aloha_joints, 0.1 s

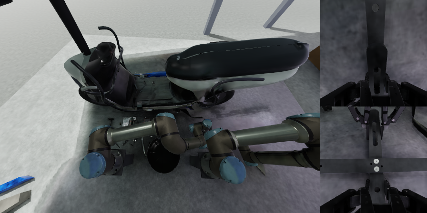R joints 7 -20 119 -154 -74 21, 242 -598 28, 21 57 -79, 95 -32 2, 31. L joints 13 -3 47 -146 -98 31, 280 -468 52, -8 -23 -97, 95 -32 -1, 32. Camera 65 1 1120, 46 2 -89, 3 -100 -1
[0.220, -0.057, 0.812, -2.544, -1.713, 0.540, 0.36, 0.130, -0.354, 2.072, -2.696, -1.300, 0.373, 0.35]

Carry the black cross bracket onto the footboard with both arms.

[0.220, -0.065, 0.820, -2.548, -1.713, 0.540, 0.00, 0.130, -0.354, 2.072, -2.697, -1.300, 0.374, 0.00]
